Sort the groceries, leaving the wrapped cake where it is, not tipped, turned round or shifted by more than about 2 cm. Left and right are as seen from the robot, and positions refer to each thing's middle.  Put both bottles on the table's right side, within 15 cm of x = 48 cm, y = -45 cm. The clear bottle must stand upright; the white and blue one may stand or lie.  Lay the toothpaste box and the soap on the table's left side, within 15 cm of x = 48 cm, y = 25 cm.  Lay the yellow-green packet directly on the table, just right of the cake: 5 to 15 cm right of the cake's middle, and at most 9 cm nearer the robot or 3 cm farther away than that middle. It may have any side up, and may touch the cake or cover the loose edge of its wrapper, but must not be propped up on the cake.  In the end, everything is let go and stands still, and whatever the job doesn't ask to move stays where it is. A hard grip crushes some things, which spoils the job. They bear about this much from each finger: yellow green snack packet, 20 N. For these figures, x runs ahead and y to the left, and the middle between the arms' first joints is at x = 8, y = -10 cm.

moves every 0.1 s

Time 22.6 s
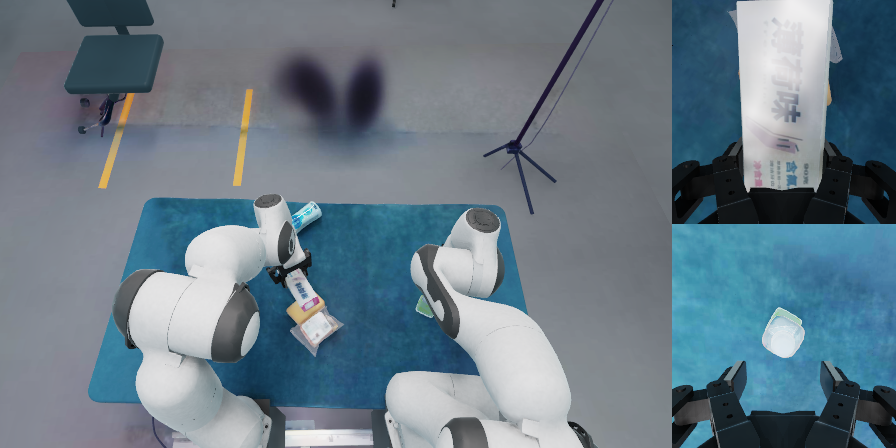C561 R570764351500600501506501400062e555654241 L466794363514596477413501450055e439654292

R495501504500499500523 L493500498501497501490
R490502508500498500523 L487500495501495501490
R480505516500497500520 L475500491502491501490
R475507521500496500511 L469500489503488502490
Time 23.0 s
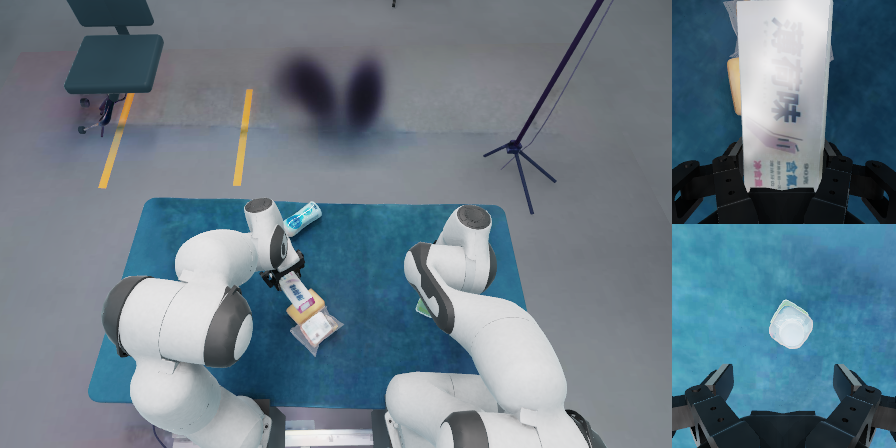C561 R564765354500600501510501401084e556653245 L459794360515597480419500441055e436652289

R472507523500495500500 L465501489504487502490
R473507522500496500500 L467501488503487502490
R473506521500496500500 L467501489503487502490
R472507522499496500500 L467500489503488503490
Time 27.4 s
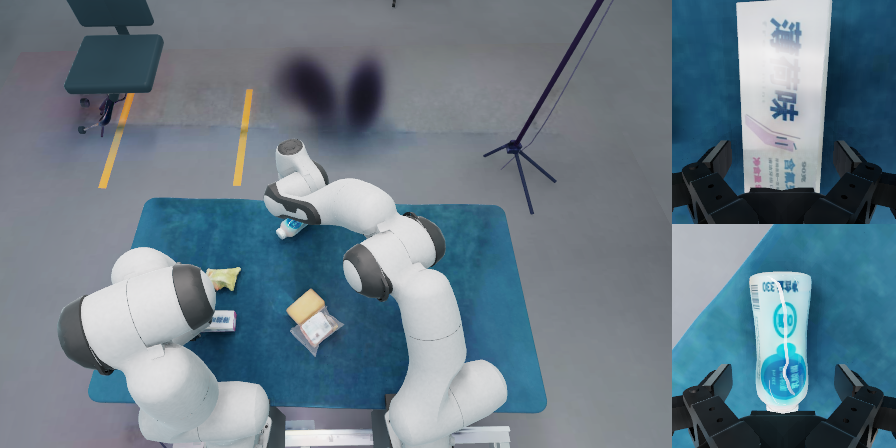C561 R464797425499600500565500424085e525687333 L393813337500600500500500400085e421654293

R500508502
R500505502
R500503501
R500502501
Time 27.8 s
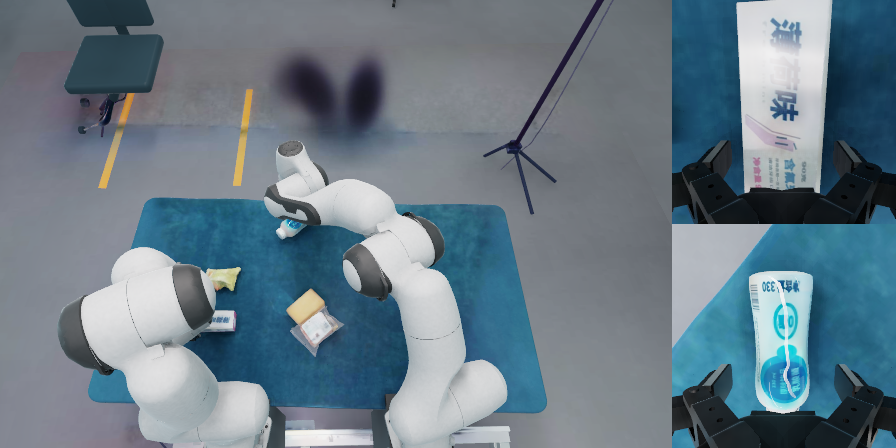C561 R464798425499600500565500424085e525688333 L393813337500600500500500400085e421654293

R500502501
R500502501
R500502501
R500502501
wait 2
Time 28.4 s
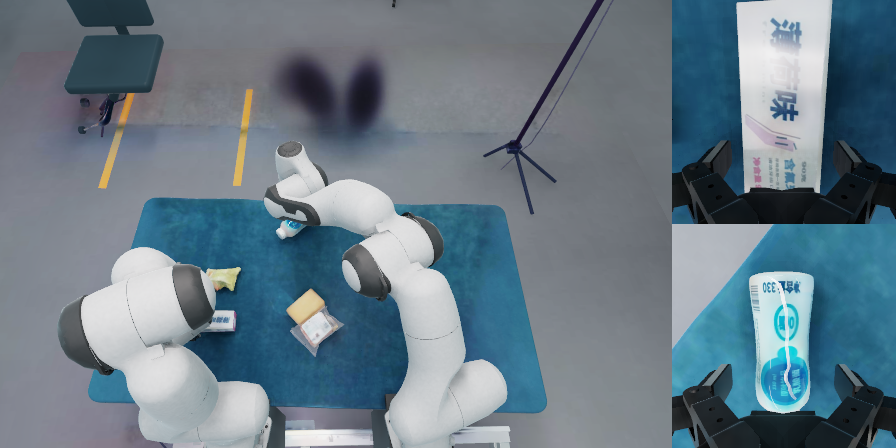C561 R464798425500600500565500424085e524688334 L393813337500600500500500400085e421654292

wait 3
R501505501500499499500 L500494500
R501510501500498500500 L500488500
R501518501 L501475499
R502522501500498500500 L502467498
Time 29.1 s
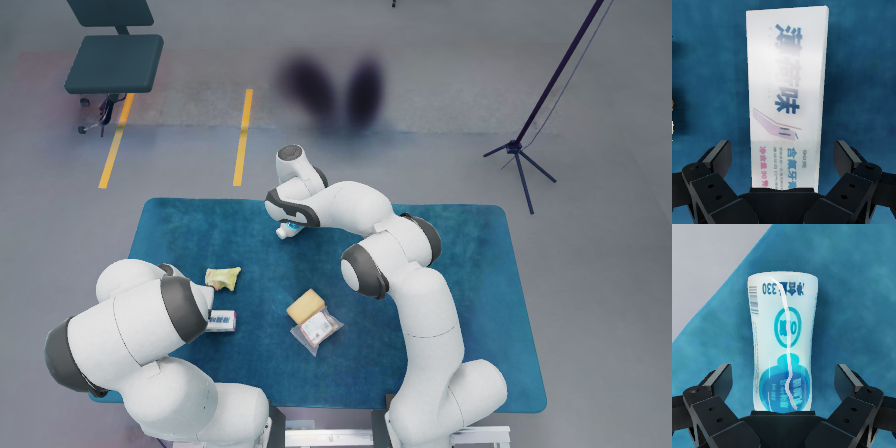C561 R464804425500600500566500425085e524691335 L393807338500600500500500400085e420651283

R501522501 L501463498
R499519501 L500465498
R499513501 L496471505499499500500
R500511500 L492475512499497500500
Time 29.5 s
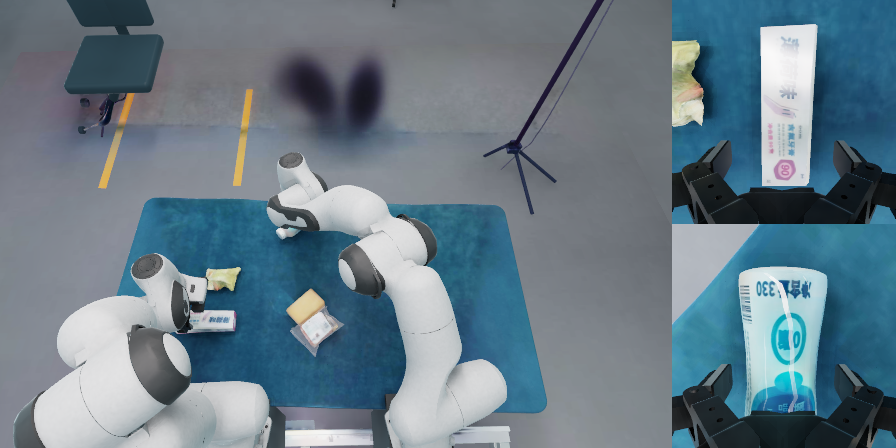C561 R464811426500600500567500426085e523695337 L391794339500600501501501400085e419649263

R500506500501500501460 L485487521499496501465
R500503500501500501460 L484498524500495500465
R500500500500500500460 L482508526500495500469
R501499499499500500460 L481509527500495500478
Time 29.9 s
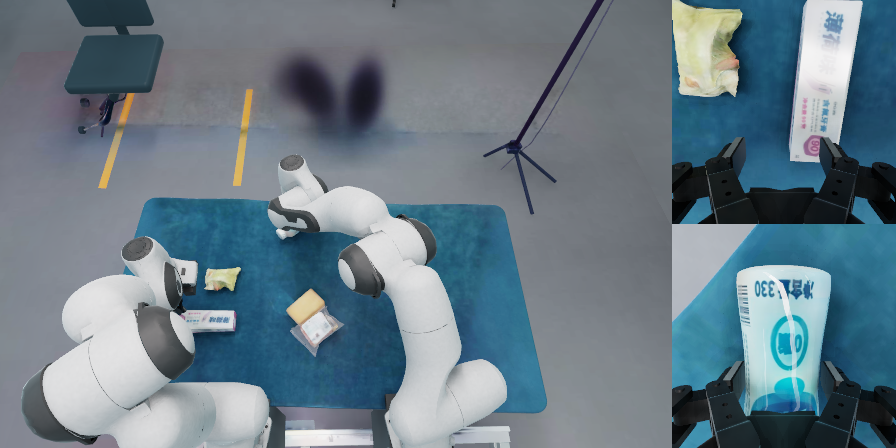C561 R464813426500600501567501426061e523695337 L384793349499600501509501400057e419650273

R500499500500500500460 L481509526500495500488
R500499500500500500460 L482509526500495499500
R500499500500500500460 L482512525500495499500
R500499500500500500460 L483514525500495500500
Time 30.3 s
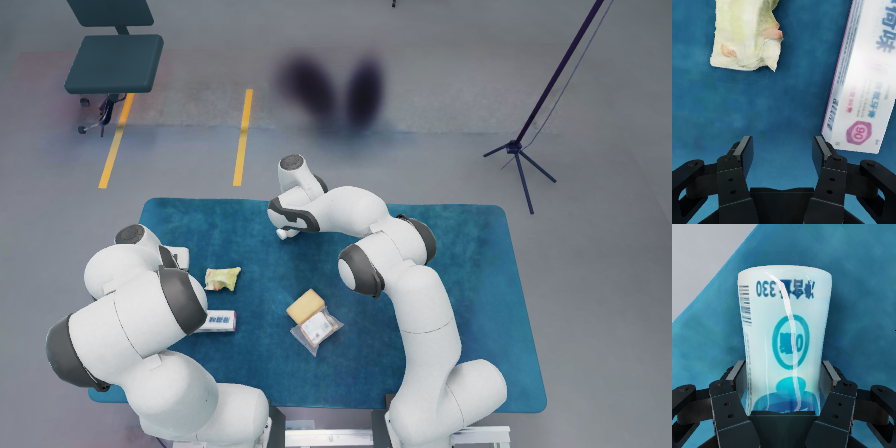C561 R464813426500600501567500426059e523695337 L375797359500600501517501401050e420653290

R500495500 L487518520499496500500
R500491500 L489521516500497500500
R500481500 L492524509
R500474499 L495525506
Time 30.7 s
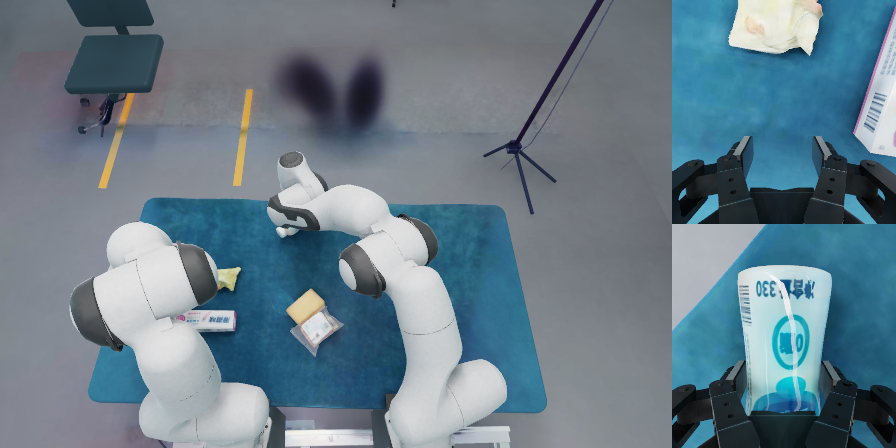C561 R464808426500600501567501426059e523693336 L371806365500600500520500402050e420659304

R500471499 L503524503
R500472498 L508521504
R500481499 L513514503
R500487499 L515508503
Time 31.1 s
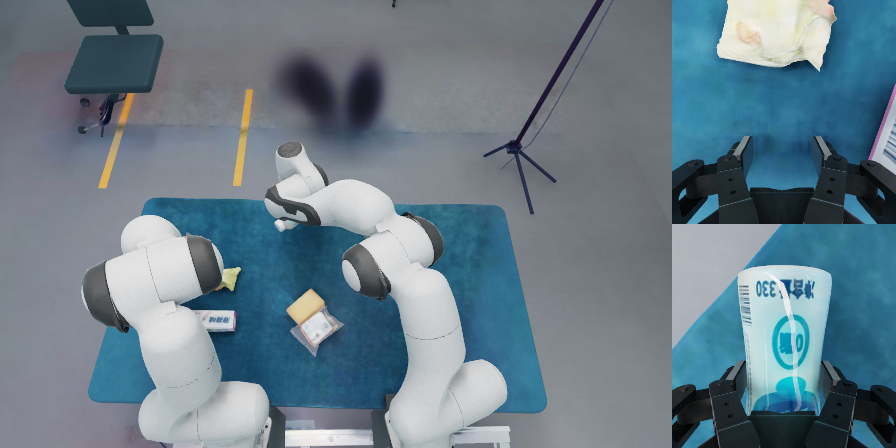C561 R464798426500600501567501426059e525688334 L375815366500600500520500402050e420663311

R500495499 L516502503
R500498499 L514500503
L508498501
R499498500 L506498501
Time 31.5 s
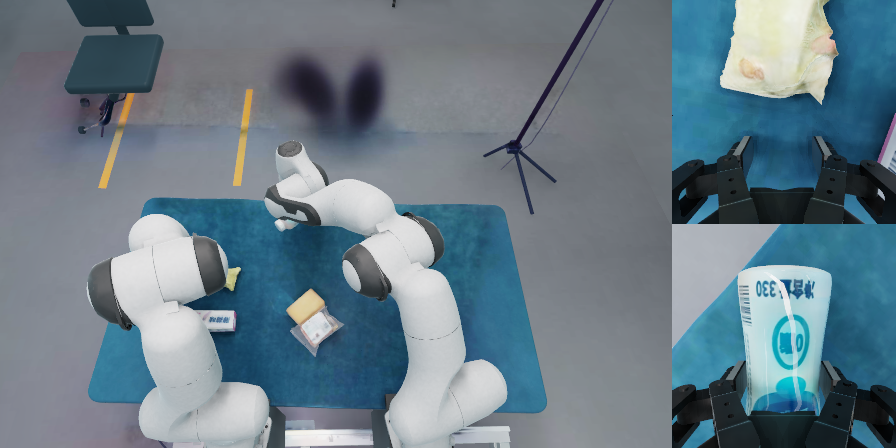C561 R465798426500600501567500426059e525688333 L380815367500600500520500402050e422663311

R499498500 L507498500
L508498501
L508498501
L506498500
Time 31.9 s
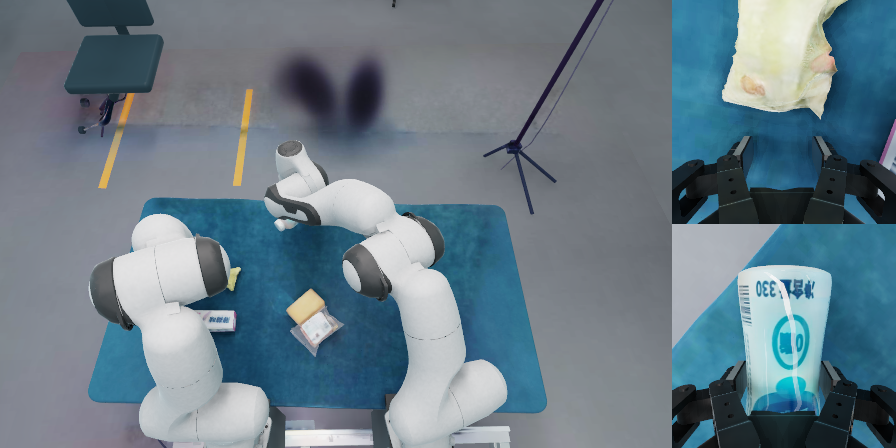C561 R464798426500600501567500426059e525688333 L383815368500600500520500402050e423663311

L505499499
L504499500
L504498500
L503498500
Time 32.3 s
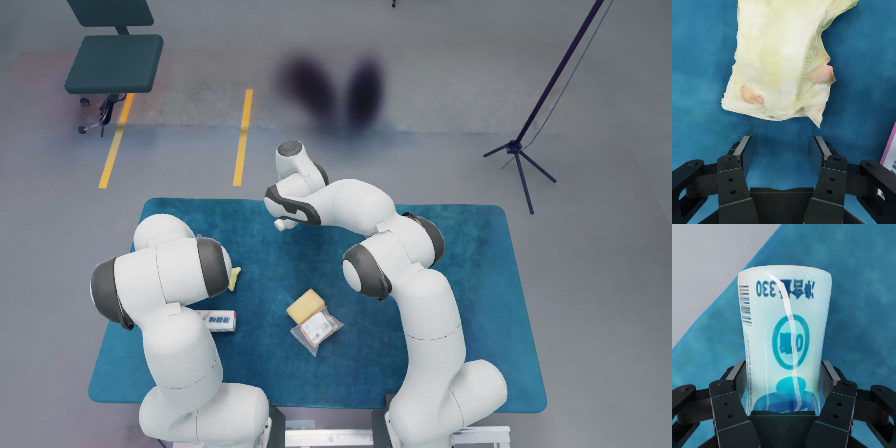C561 R464798426500600501567501426059e525688333 L384815368500600501520501402050e423663311

L502498500
hold
hold
hold
hold
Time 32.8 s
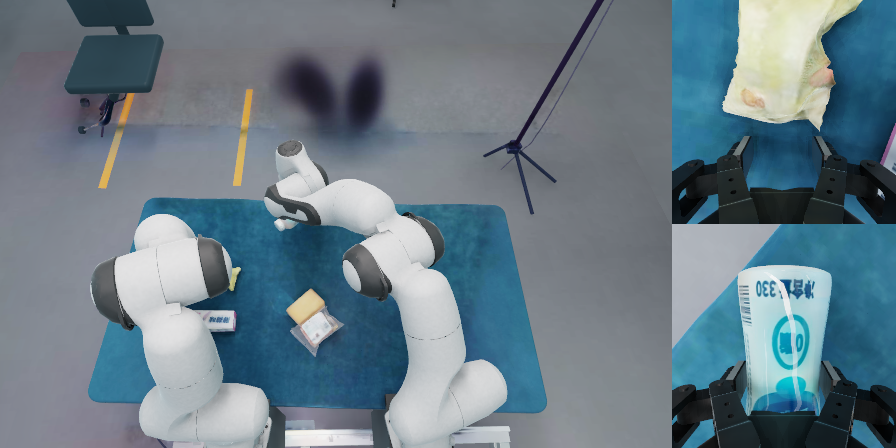C561 R464798426500600501567500426059e525688333 L385815368500600501520501402050e423663311

hold
hold
hold
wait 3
R506500499 L502500504500501500495
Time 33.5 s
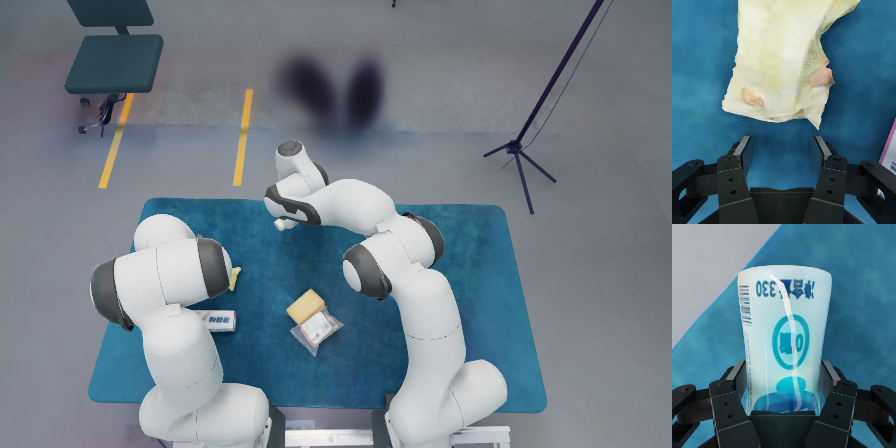C561 R465798426500600501567500426059e525687333 L385815368500600501520501402049e424662310

R513500497 L505500507500502500495
R525500493 L511500510
R531499491 L515501509499502500500
R534500490 L522501507
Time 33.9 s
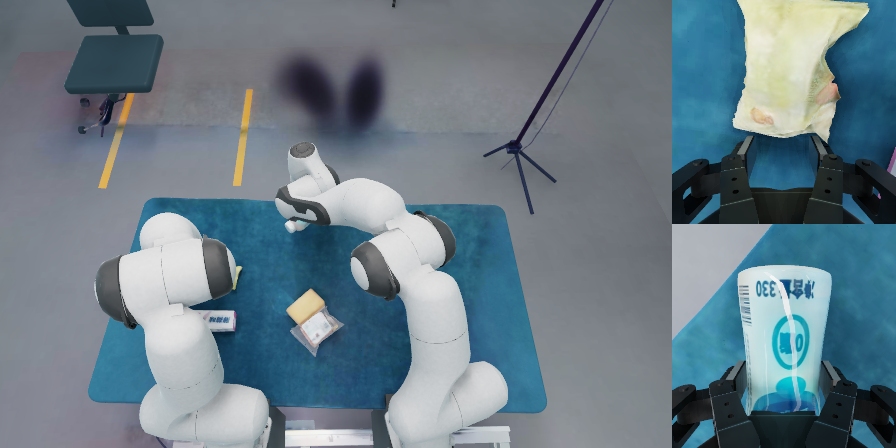C561 R475797423500600500567500426059e530682331 L390814372500600500517500401045e426662311

R533500490 L527501506
R532501490 L532501505
R532500490 L534500505
R533500490 L534500505
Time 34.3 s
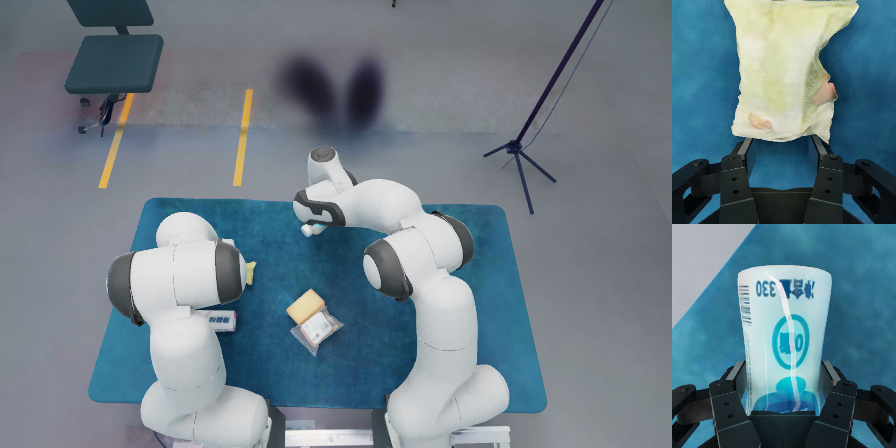C561 R489798420500600500567500426059e535676328 L403814374500600500517500401045e431662310

R533500490 L533500506
R533500490 L533500506
R532500491 L533500506
R532500491 L534500506
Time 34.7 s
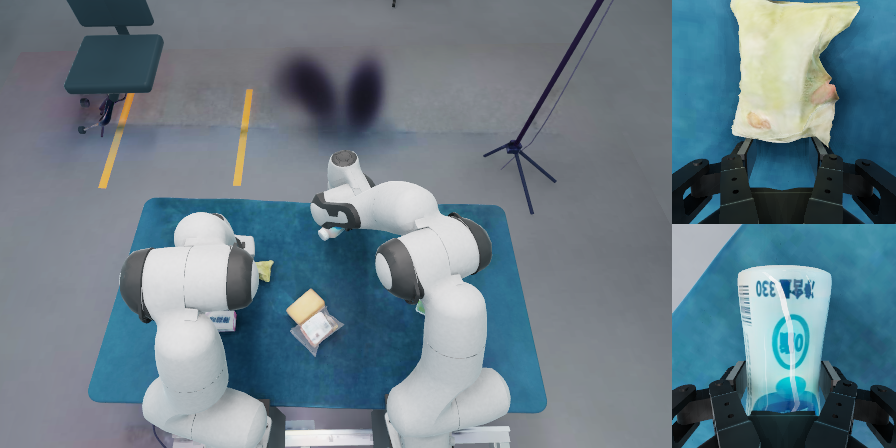C561 R503798417500600500567500426059e541671325 L418814377500600500517500401045e436662310

R532500490 L533500506
R533500490 L533501506
R533500490 L533501506
R533500491 L534501506
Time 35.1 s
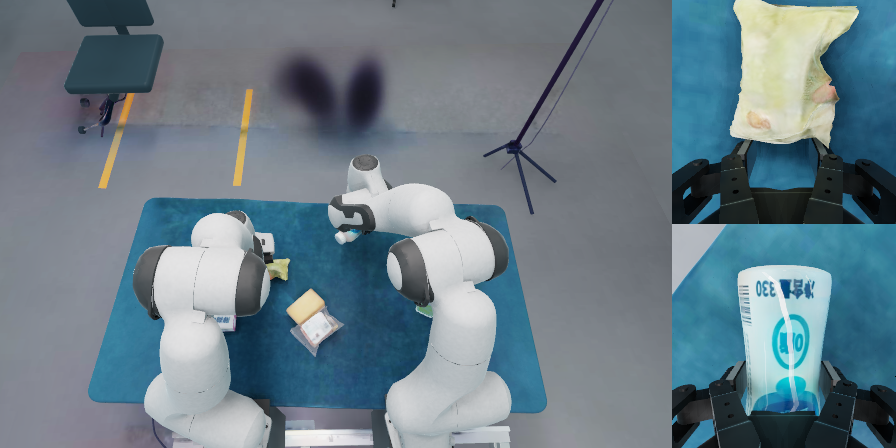C561 R517798413500600500567500426059e546667322 L432814379500600500517500401045e441662309

R532500491 L534501506
R532499490 L534502506
R532499490 L533502507
R532500490 L533502508
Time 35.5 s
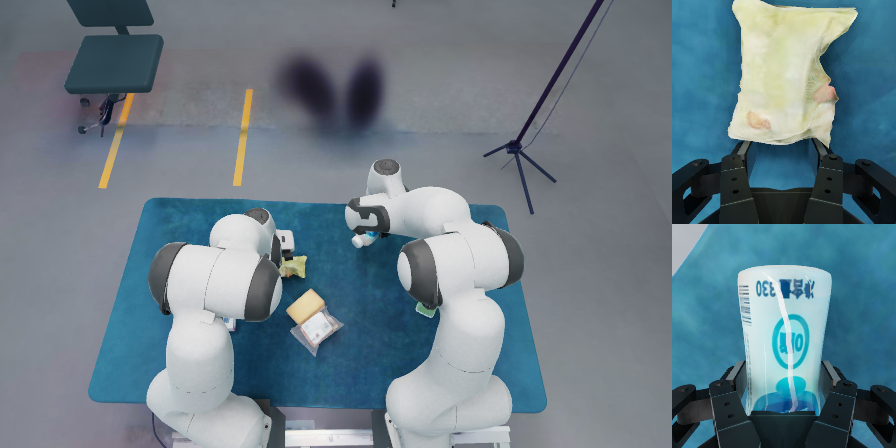C561 R530798410500600500567500426059e550664318 L446814382500600500517500401045e446663309

R532500491 L533501508500502500500
R532500491 L533501508500505500500
R533500491 L533502509500507500500
R532500490 L533502510500511500500
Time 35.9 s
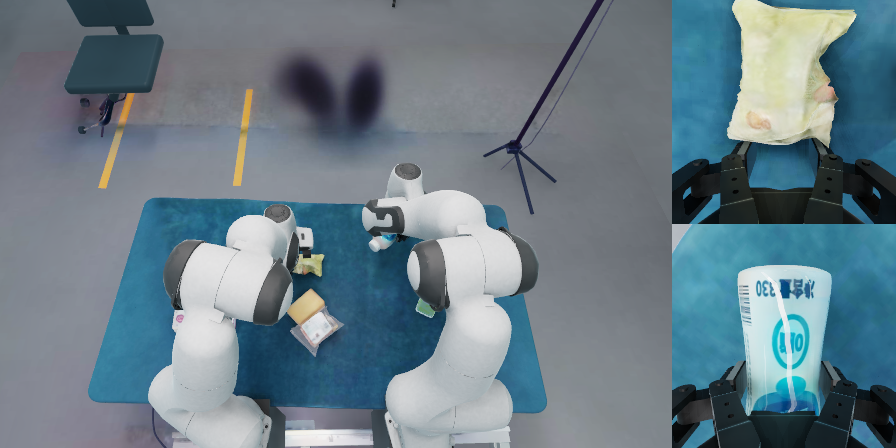C561 R544798407500600500567500426059e554662316 L460814385500600501507501400045e451665310

R532500490 L533502511499513500500
R532500490 L533501510499516500500
R533499491 L533501509500518500500
R532500491 L532502506500518500500
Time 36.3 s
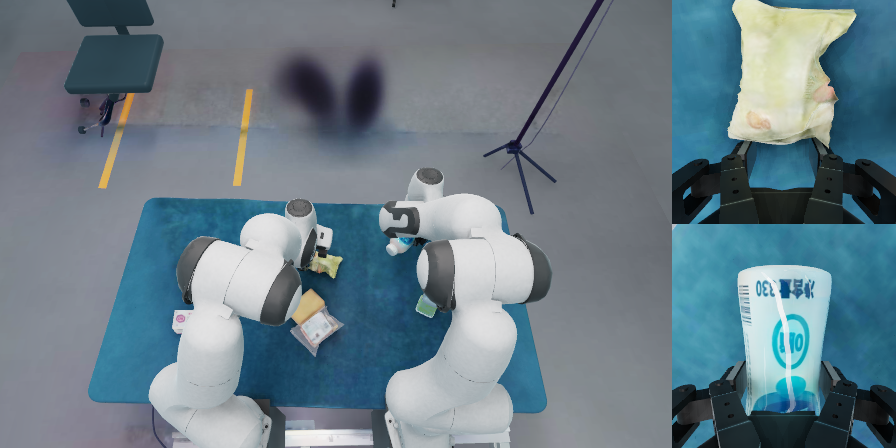C561 R558798403500600500567500426059e558661313 L474814389499600501483501402045e454668312

R532500491 L532502503499518500500
R532500491 L532501502499518500500
R533500491 L533501500500519500500
R532499491 L531502497500519500500
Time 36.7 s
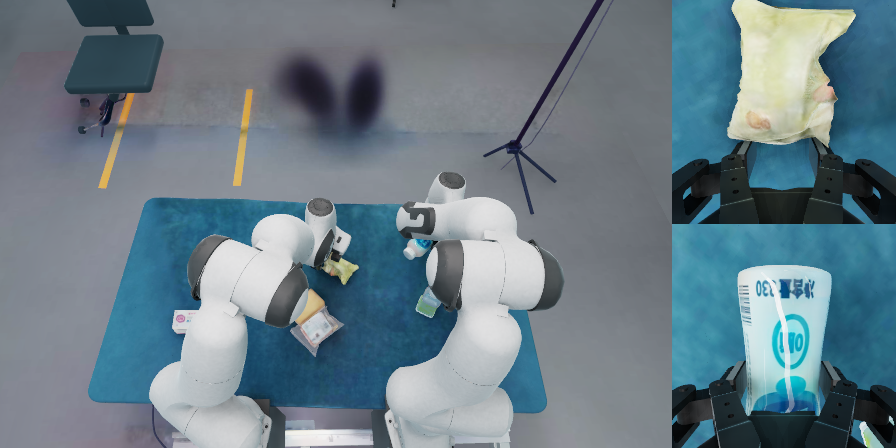C561 R572798400500600500567500426059e562660312 L488814389499600501455500410045e458670313

R531499490 L531503495500518499500
R531503490 L530501494499518499500
R531508491 L530501492499519500500
R523519494 L529501489500519500500
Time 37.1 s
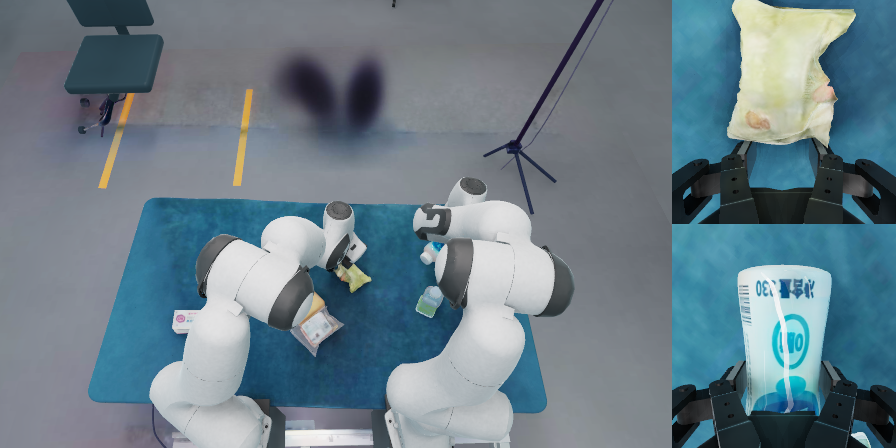C561 R585800397500600500567500426059e565661312 L500814386500600500432500427045e460671313

R516528496 L529502487500518500500
R506527499 L526502484500518500500
R503519501 L525502485500518500500
R501510502 L523501483499518500500
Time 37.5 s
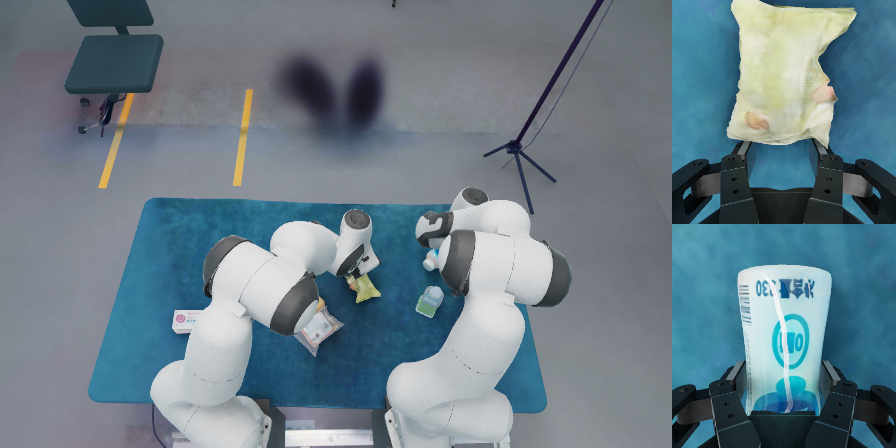C561 R588810396500600500567501426059e568665317 L512814379500600501414500448045e463671311

R500508501 L523501482499519499500
R500507500500500500526 L520501480500519500500
R501504500500500500526 L518501480500518500500
R501500501500500500526 L516501477500518500500
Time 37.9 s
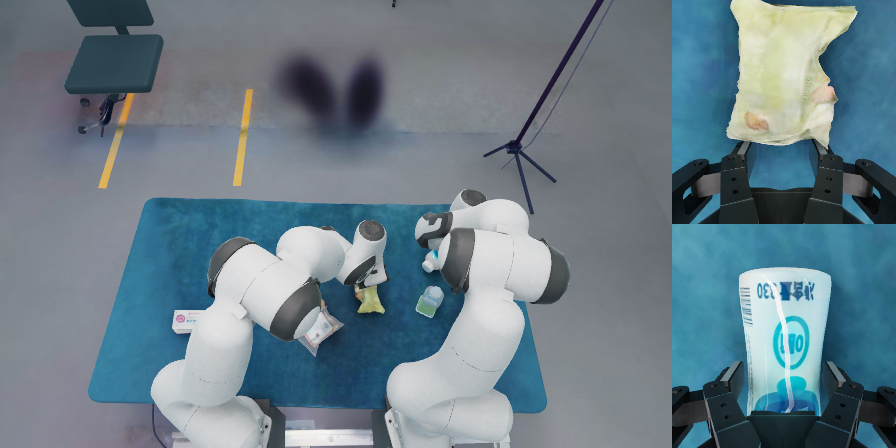C561 R588812396499600501567501426070e568666319 L520815370499600500403499475045e464671310

R501500499500500500519 L516500477500518499500
R500501498500500500510 L513500476500519499500
R500501498 L512500475499519499500
R500501498 L509500476499518500500
